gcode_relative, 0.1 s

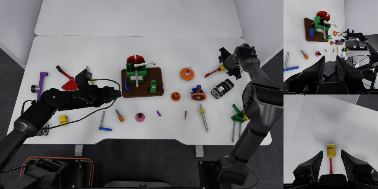R 497 -426 45, 33 -13 -94, -85 -47 -23, 56. L 254 93 232, 36 -69 -63, -1 -67 74, 33. Camera -1 3 849, 39 -1 -92, 1 -100 2

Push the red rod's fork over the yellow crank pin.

T1 G91 G1 X1.9 Y0.0 Z-4.3 A0.4 B0.0 C0.4 S56.0
T2 G91 G1 X0.0 Y0.0 Z0.0 A0.0 B0.0 C0.0 S32.2
